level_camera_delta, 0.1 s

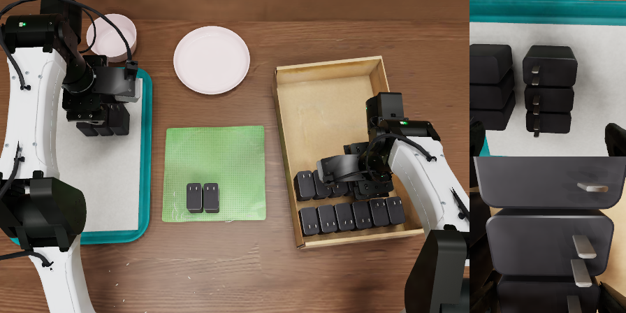R 267 818 194, 1 100 -1, -12 1 99, 67. L -271 736 335, -1 100 5, 3 5 -100, 82. Camera 877, 1 96 28, 100 -1 0

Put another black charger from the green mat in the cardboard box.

R495461510507499500499 L500500500500500500501
